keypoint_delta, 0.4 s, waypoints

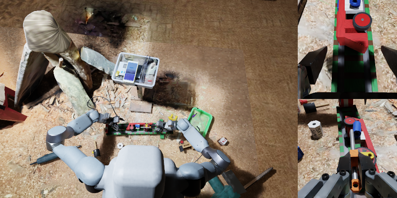R 9 1399 347, -85 53 6, 8 1 100, 11. L -214 1431 376, 70 72 -4, 2 -8 -100, 78. Camera 1568, 0 92 40, 100 0 0

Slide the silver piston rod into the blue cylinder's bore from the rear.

R503516500496493516497496495 L499501500500497495500499504
